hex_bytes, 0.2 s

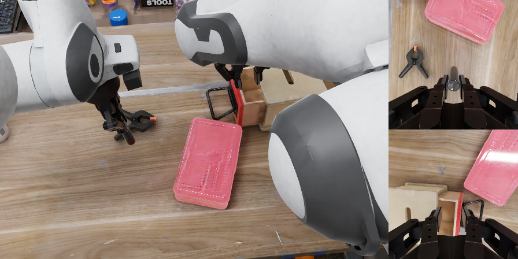R 115 696 623, 16 99 3, -96 16 -24, 32. L -146 687 504, 18 98 4, 21 0 -98, 17. Camera 883, 0 82 58, 100 0 0

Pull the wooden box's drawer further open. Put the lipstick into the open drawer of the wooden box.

8BC6F97C67BC7FA7CBA0093977E809800800800FFF
